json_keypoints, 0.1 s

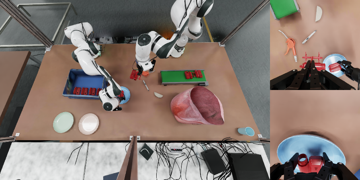R 587 -147 33, -42 8 -90, 8 -99 -12, 66. L 449 62 317, 0 0 -100, 95 -32 0, 4. Camera 869 24 1056, -34 -1 -94, 0 100 -2
{"right": {"points": [637.4, -156.8, 141.5, 583.9, -104.5, 38.3, 590.5, -189.5, 27.6]}, "left": {"points": [448.8, 62.3, 436.6, 460.2, 57.8, 316.7, 437.2, 65.7, 316.6]}}

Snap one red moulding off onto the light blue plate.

{"right": {"points": [642.0, -156.9, 132.1, 592.0, -122.7, 26.0, 595.6, -167.9, 19.6]}, "left": {"points": [448.8, 62.4, 436.7, 458.2, 58.5, 316.7, 439.3, 65.0, 316.7]}}
